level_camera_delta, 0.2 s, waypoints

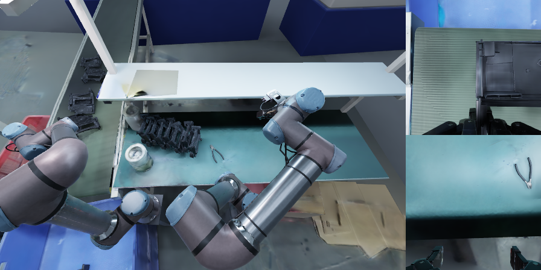R 338 613 490, 3 88 48, -100 1 4, 88. L -780 903 391, 6 100 2, -98 6 -16, 15. Camera 1032, 2 85 53, 100 -2 0

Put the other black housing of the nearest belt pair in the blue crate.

L473542375505499501485
